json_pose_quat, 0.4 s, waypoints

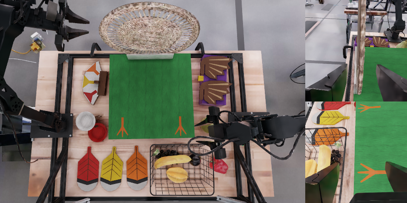R -34 -181 248, -9 73 -67, 100 5 -9, 51. L 336 225 352, 0 -95 -31, -100 -1 3, 32. Camera -2 -3 920, 13 -1 -99, 0 -100 1
{"right": {"position": [-0.034, -0.181, 0.248], "rotation": [0.318, -0.643, -0.651, -0.248], "gripper": 0.051}, "left": {"position": [0.336, 0.225, 0.352], "rotation": [0.422, 0.579, -0.565, 0.409], "gripper": 0.032}}

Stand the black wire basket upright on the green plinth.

{"right": {"position": [-0.084, -0.159, 0.153], "rotation": [0.236, -0.701, -0.667, -0.093], "gripper": 0.050}}
